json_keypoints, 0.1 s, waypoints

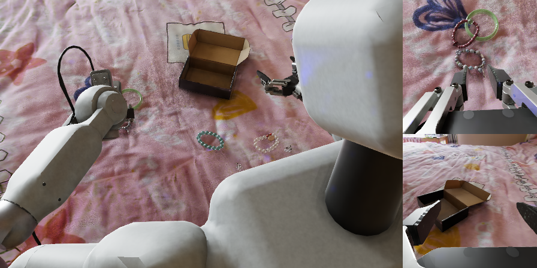R 535 -200 156, 94 17 -28, 17 -98 0, 100. L 562 209 71, 49 -10 -87, -20 -98 0, 27. Camera -133 220 1021, 51 -17 -84, -33 -94 -1
{"right": {"points": [421.7, -220.5, 190.4, 524.5, -141.1, 156.4, 545.6, -259.7, 156.4]}, "left": {"points": [503.1, 220.7, 174.7, 557.3, 186.3, 70.6, 566.6, 232.1, 70.8]}}

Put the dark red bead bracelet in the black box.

{"left": {"points": [545.1, 239.4, 160.7, 596.3, 202.7, 56.0, 611.1, 245.8, 58.1]}}
